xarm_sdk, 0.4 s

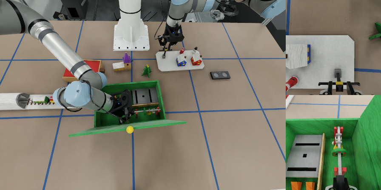R 617 -13 84, -3 52 -85, 100 6 0, 17. L 198 223 101, -1 0 -100, 5 -100 0, 32. Camera 804 7 707, -41 7 -91, 6 100 5
right.set_servo_cartesian([616.5, -13.1, 83.8, -179.8, -31.3, 93.3])
right.set_gripper_position(160)
left.set_servo_cartesian([198.4, 223.4, 101.5, -179.9, 0.4, 2.9])
left.set_gripper_position(308)

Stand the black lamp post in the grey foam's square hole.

right.set_servo_cartesian([616.6, -12.9, 83.9, -179.9, -31.3, 93.2])
right.set_gripper_position(1)
left.set_servo_cartesian([198.0, 223.2, 98.0, -179.9, 0.0, 2.9])
left.set_gripper_position(0)
